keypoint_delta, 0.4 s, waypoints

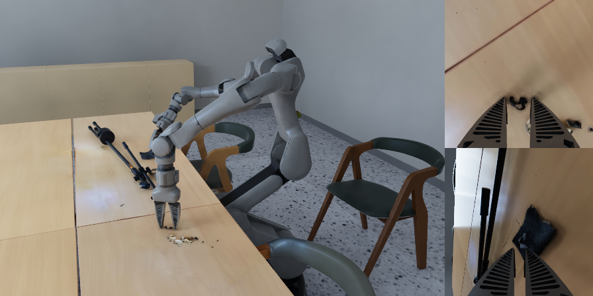R -396 777 2139, -43 71 -56, 43 71 56, 18. L -208 815 1365, 0 100 0, 98 0 -22, 48. Base. Camera 831, 0 34 94, 100 0 0

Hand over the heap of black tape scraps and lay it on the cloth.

R499500502497497497501503502 L500501500489499502509499498 B500500500
